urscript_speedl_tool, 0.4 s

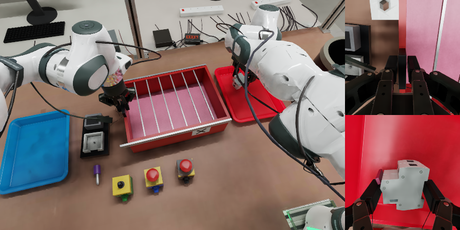R 341 754 615, 3 100 -7, 47 -7 -88, 70. L -203 646 392, 0 100 0, 97 0 25, 17. Camera 790, -1 88 48, 100 1 0

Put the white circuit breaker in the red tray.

speedl(in_tool([0.000, -0.002, 0.024, 0.00, 0.00, 0.00]), a=5) # right
rq_move(163) # right
speedl(in_tool([0.000, -0.001, 0.000, 0.00, 0.00, 0.00]), a=5) # left
rq_move(205) # left
